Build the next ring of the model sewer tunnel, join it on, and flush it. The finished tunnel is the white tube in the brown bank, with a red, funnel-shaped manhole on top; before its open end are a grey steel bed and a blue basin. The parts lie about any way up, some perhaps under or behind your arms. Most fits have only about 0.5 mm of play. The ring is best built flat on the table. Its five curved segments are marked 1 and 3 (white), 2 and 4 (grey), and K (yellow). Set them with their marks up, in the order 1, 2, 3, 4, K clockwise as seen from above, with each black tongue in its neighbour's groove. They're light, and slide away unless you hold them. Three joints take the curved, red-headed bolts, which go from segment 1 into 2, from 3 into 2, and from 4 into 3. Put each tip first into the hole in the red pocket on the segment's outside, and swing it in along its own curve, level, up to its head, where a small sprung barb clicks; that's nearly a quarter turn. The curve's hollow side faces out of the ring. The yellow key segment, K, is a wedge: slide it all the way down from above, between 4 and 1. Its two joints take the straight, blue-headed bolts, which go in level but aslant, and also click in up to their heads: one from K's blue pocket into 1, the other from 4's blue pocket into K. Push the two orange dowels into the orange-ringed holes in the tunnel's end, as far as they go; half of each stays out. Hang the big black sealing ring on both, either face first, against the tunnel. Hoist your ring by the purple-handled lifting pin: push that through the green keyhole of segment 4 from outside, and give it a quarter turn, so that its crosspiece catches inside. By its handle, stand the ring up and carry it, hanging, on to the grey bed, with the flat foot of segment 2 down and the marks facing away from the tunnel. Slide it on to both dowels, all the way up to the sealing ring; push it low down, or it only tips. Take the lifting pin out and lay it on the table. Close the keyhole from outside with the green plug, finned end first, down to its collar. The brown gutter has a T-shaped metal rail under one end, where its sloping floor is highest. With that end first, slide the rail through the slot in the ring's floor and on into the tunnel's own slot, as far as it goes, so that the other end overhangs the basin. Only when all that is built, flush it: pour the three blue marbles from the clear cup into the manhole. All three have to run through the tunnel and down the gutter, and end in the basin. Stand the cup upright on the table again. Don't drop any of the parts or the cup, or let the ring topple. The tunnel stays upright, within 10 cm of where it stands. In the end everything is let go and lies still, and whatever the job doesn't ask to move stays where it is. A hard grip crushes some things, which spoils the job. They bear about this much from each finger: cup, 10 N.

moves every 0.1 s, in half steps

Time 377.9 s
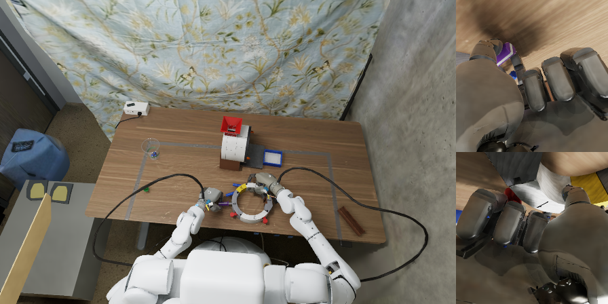C557 R531826407451587502499502400021e603770287 L493830383518598504502495600015e411777275

R488500493 L518500491
R488500493 L516500491
R488500493 L516500491
R488500493 L516500491
R488500493 L516500491
R488500493 L516498491
R488500493 L516498491
R488500493 L516500491
R488500493 L516500491
R488500493 L516500491
R488500493 L516500491
R488500493 L516500491
R488500493 L514498491
R488500493 L512498491
R488500493 L508498492
R488500493 L503498490
R488500493 L499498490
R490500493 L498498492
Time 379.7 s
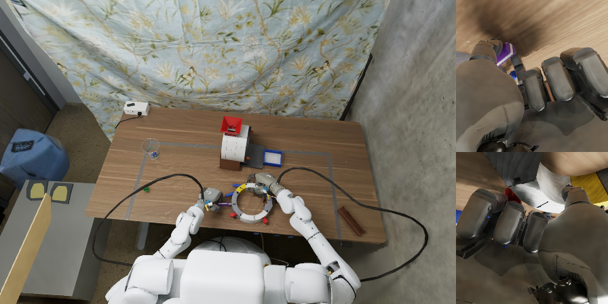C557 R530826406451587502500502400021e603770287 L493830383518598504503496600015e411777275

R492500494 L494498494
R494500496 L492498494
R496500498 L496498496
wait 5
L502500500
L502500502
L504500502
L506500502
L508500502
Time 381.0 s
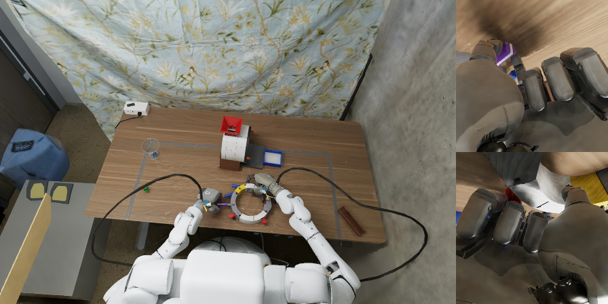C557 R529827406450587501500501400021e603770287 L492830382518598503503496600015e409776274

L510500501
L510500501
L512500501
L514500501
L514502499
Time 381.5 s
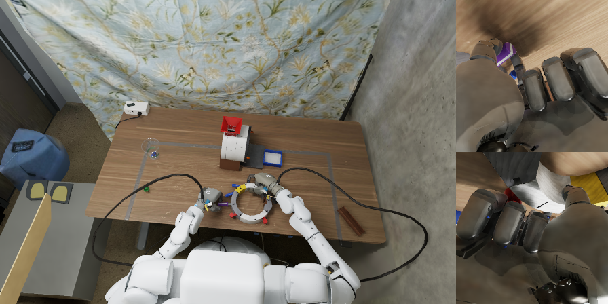C557 R530826406450587501500502400021e603770287 L493830383518598504503496600015e410777275

R496500496 L512500499
R496500496 L510500497
R494500496 L510500497
R494500496 L510500497
R494500496 L510500497
R494500496 L510500497
R494500496 L510500497
R494500496 L510500497
R494500496 L510500497
R496500496 L510500497
R496500496 L510500497
R494500496 L510500497
R494500496 L510500497
R494500496 L510500497
R494500496 L510500497500500498490
R496500496 L510500497500498498490
R494500496 L510500495502498498490
R494500496 L510502495
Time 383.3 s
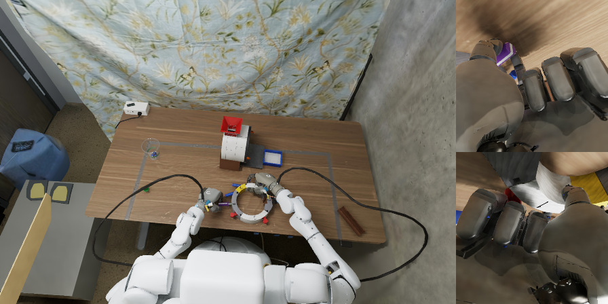C557 R530826406450587502500502400021e603770287 L493830383518598505502495600015e411777274

R494500496 L510502495502498498490
R494500496 L508500496
R494500496 L508500494502496498490
R494500496 L508500496
R496500496 L506500496
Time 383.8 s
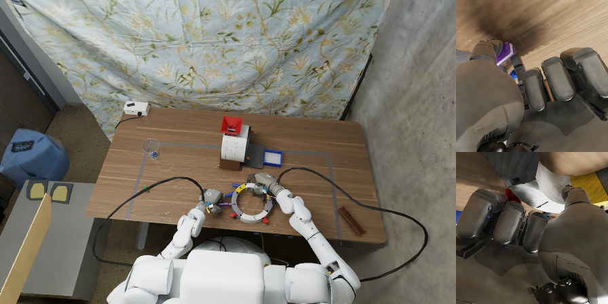C557 R530826406450587501500502400021e603770287 L494830382519598507499493600015e412777273

R496500496 L504500498
R496500496
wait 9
L502500500
L504500500
L506500500
L508500500
L510500501
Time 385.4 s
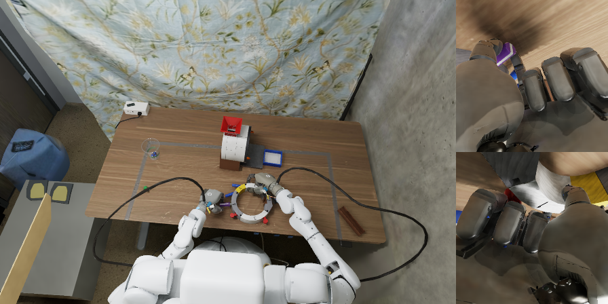C557 R529826406450587501500502400021e603770287 L495830382519598507499493600015e413778272

L510500501
L510500499
L508502500
L508502500
L508500500
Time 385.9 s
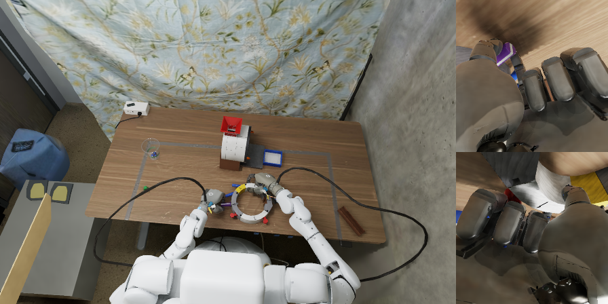C557 R529826406450587501500502400021e603770287 L496830382519598507499493600015e414778273

L508500502
L506502502
L506502502
L504500500
L504500500
R498500498 L504502500
R498500498 L504502500
R498500496
R498500496
R498500496
R496500496
R496500498
R498500498
R498500496
R496500496
R496500496 L504500500504502500490
R498500496 L504500500508502502490
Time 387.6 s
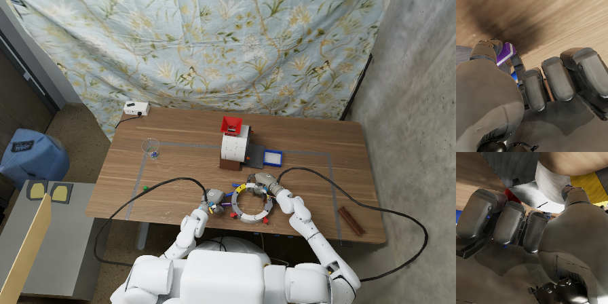C557 R530826406450587502500502400021e603770287 L497830383519598508499492600015e414778273

R496502496 L504502498516502501490
R496502496 L504502498522500501490
R496502496 L502502496524500501490
R496500496 L504502496524502501490
R496500496 L504502496524502503490
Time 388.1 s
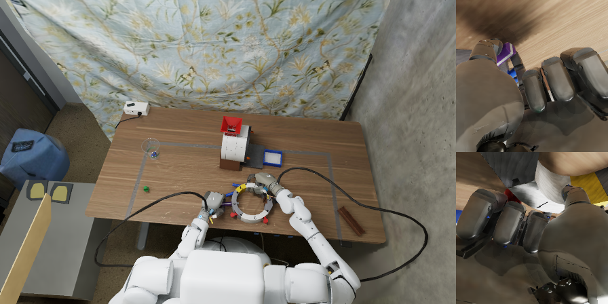C557 R530826406450587502500502400021e603770287 L497830383518594528499472596015e414777267

R496502496 L504502496524500503490
R496502496 L504502496524500501490
R496502496 L504504496524500501490
R496502496 L502504498526500503490
R496502496 L502502498526500503490
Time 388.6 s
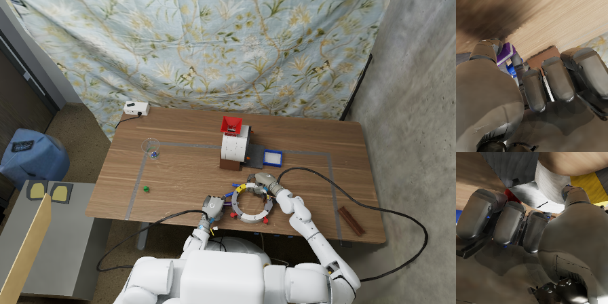C557 R530826406450587502500502400021e603770287 L497830383516587547499453588015e416777263

R496502496 L504504498524500503490
R496502496 L504504498524500503490
R496502496 L502502500524502501490
R496500496 L502502500524502503490
R498500498 L502502502524500503490
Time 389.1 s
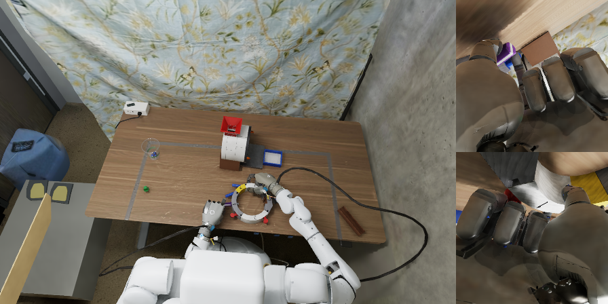C557 R530826406450587502500502400021e603770287 L497830383515573566500433574015e420779262

R498500498 L504504502524500503490
L504502502516500503490
L504502502
L504502502
L504502502
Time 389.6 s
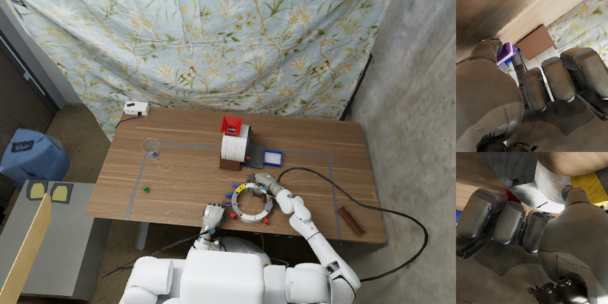C557 R530826406450587502500502400021e603770287 L497830383514567573500426568015e423780263

L504502502
L504502502
L504500502
L504500502
L504502502
L504502502
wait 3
L502500502498502500514
hold
L500500502498502500507
L492502502
R508500506 L488500505
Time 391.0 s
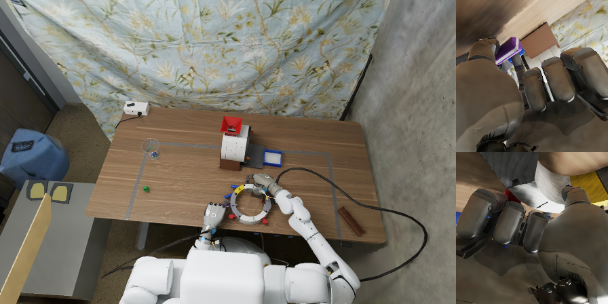C557 R528826405450586500501501400021e603770286 L499829382516568572500427569022e422780263

R508500506 L486500505
R508502504 L486502505492500502505
R506502504 L486502505486498503505
R506500504 L486498505478498501500
R504500502 L486500501470500500500
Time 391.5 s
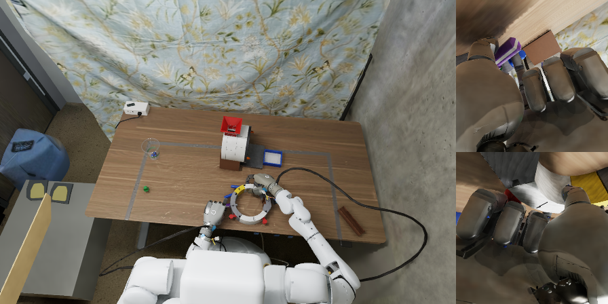C557 R528826405450586501501501400021e603770286 L499830382516577562501437578023e420779263

L486498503468500500500
L486496503470500500500
L488494503470500498500
L486494505468500500500
L486492509470498500500
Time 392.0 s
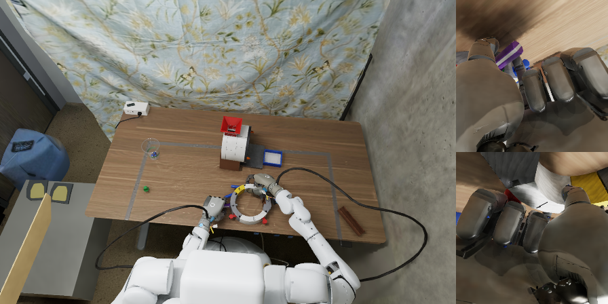C557 R528827405450586501501501400021e603770286 L498831381518592536500463593023e414777264

L487490511470498500500
L489490511470500500500
L489490513470500500500
L489492513470500500500
L489494513470500500500
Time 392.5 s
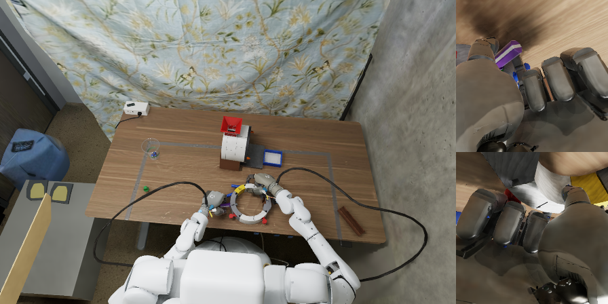C557 R529826405450586501501501400021e603770286 L498830381520597511501489599023e413778271

L489496513482498501500
L489498511
L490502505
L490504505
L490504505
L490504505
L490502503
L492502502
L492502502
L494502502
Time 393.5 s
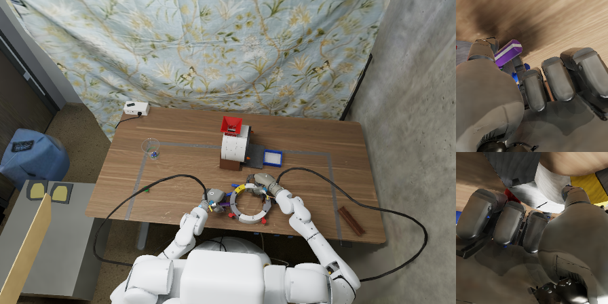C557 R529826406450586501500502400021e603770286 L498830382520598503501496600024e414778274

L494502502
L496502500
L496502500
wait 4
L498500502
L494498502
L494498502500500500474
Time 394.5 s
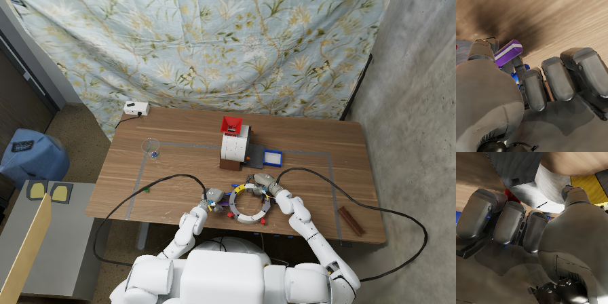C557 R528826405450586501501501400021e603770286 L497830382520598503500496600019e414778274

L496498502500500500474
L500500500500500500489
L500500500500500500489
L500500500500502500489
hold
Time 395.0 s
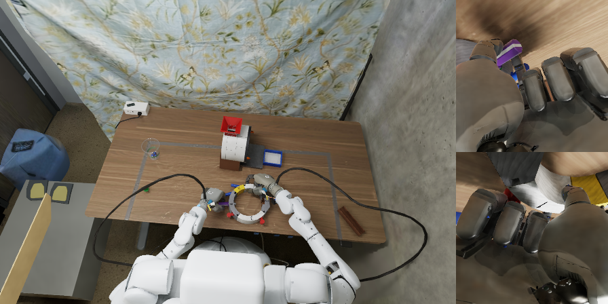C557 R528826405450586501501501400021e603770286 L496829383520598503501496600014e413778275

hold
hold
hold
L502500498500498500490
L504500498
L504500498510496501490
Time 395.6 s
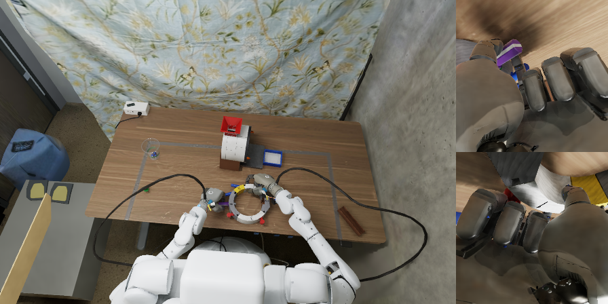C557 R528826405450586501501501400021e603770286 L496829383519598505500495600014e414778274

L504500498518496501490
L506502496522498499490
L504500496524500499490
L504500496524500501490
L504500496524500501490
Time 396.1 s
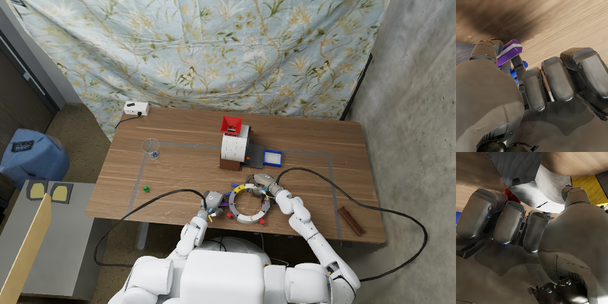C557 R528826405450586501501501400021e603770286 L496830383518595525499475597014e414777267

L504502496522500499490
L504502496520500499490
L504500496520500499490
L504500496520500499490
L506502496520500499490
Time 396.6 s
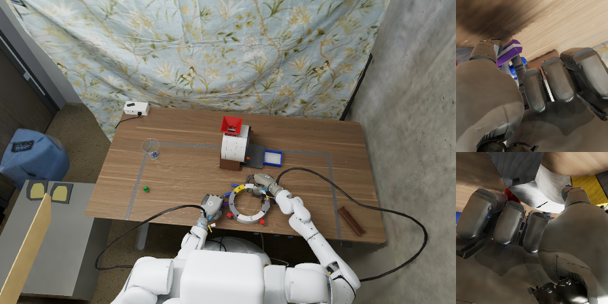C557 R528826405450586501501501400021e603770286 L496830383518589543499457590014e414777263

L506502496518500499490
L506502496510500499490
L506500496
L504498496
L500498496
L498498498
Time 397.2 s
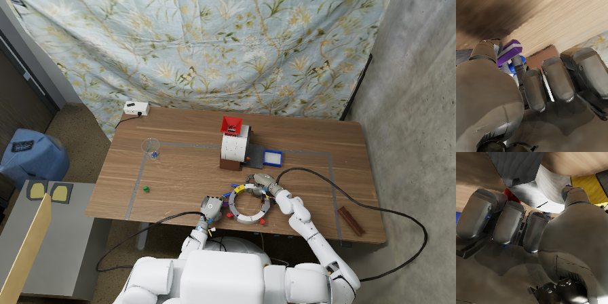C557 R528826405450586501501501400021e603770286 L496830383518586548499451587014e415777262

L498498498
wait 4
L500498500
L500500500
L500498500500500500514
L498498500500500500507
L498498500500500500515
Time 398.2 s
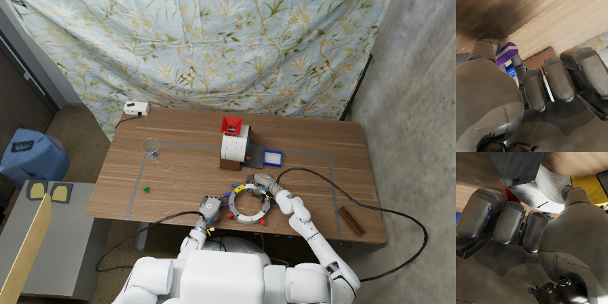C557 R529827405450586501501501400021e603770286 L494831383517586548499451587019e414776262

L506494498500502498510
R496500500500498500514 L508484492500502498506
R498500500 L503474488
R498500500500500500519 L497458478
R494498496500500502508 L494446470
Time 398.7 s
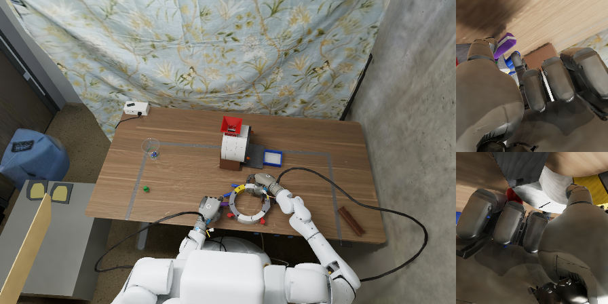C557 R529827406450587501500501400031e603770287 L494826381518586548499452588025e412775260

R496492496500498502505 L475452477503504510500
R500486496 L455464489505508522500
R508472498 L436478504508510532500
R512458499 L430486510508512534500
R510470499 L454494509503508522500
